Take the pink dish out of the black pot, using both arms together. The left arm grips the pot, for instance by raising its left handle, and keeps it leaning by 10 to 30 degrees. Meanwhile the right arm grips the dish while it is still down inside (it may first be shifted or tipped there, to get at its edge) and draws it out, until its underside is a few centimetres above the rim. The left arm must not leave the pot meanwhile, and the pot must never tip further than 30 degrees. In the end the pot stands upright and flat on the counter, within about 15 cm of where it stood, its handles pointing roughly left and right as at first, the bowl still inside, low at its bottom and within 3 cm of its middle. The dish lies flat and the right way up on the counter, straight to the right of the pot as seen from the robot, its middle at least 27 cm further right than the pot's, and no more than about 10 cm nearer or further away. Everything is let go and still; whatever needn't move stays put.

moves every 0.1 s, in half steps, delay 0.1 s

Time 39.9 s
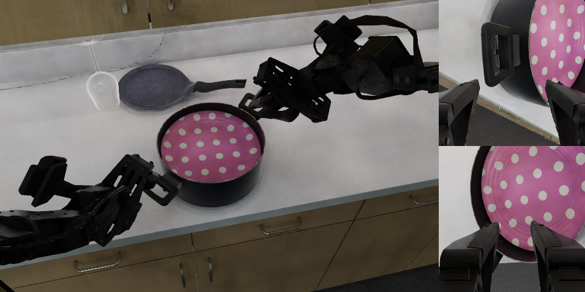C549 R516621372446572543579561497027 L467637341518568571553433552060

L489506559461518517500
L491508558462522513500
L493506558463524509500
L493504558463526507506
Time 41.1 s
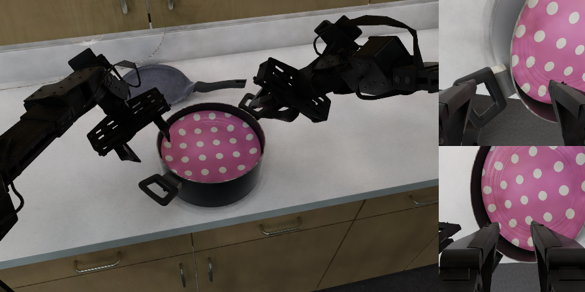C549 R516621372446572543579561497027 L467639364524594523582468548065

L492510506490514497500
L494510507490514497500
L492508506490514499500
L492500506494508498500
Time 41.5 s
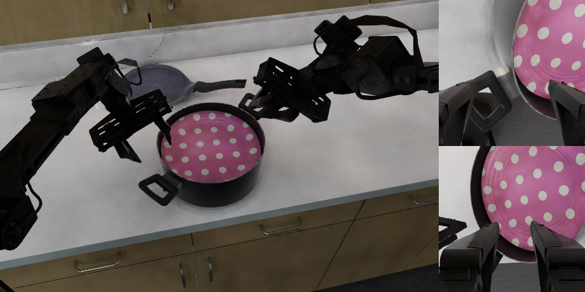C549 R516621372446572543579561497027 L467641365526595514586470542065

L493494504
L490490506
L491492504
L491492504
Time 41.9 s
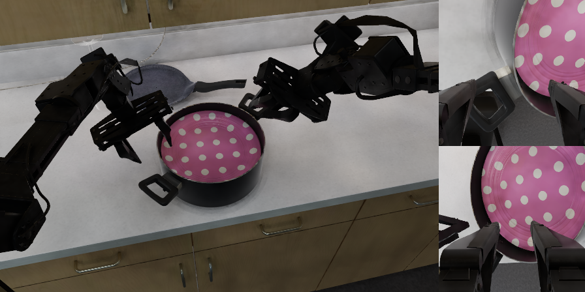C549 R516621372446572543579561497027 L467642365527596511587471540065

L493492502
L495492503
L495492503
L497496503
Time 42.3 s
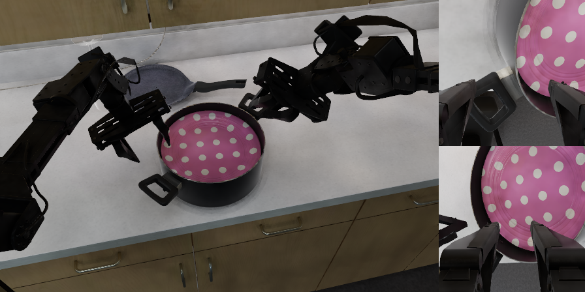C549 R516621372446572543579561497027 L466642365527596511587470540065

L499496502
hold
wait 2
R500504500498500501500 L495530505502502494500
R498508499 L489556512505504487500
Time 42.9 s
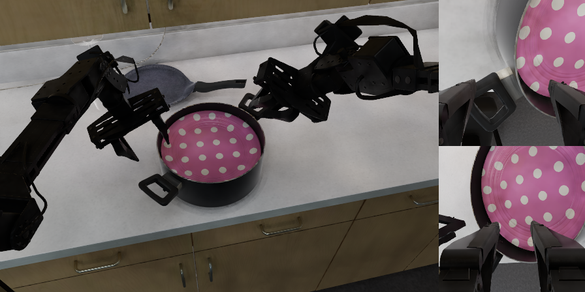C549 R516621372446572543579561497027 L466641366528595512587469540065

R498510499495498503500 L485564509504502486500
R498512501 L492574508503500490500
R496518501495500503500 L503584505500502492500
R499516504 L508564500
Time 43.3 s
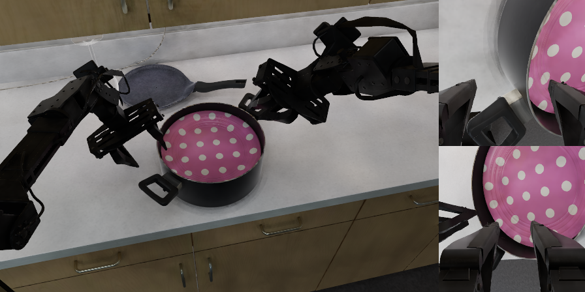C549 R516621372445572542578562496027 L464652369535593515585462537065

R498518506498500501500 L499538489495500505500
R497520505495498503500 L486520484494496517500
R497522505495498503500 L474512475490494524500
R498520506495498503500 L460506465487494528500
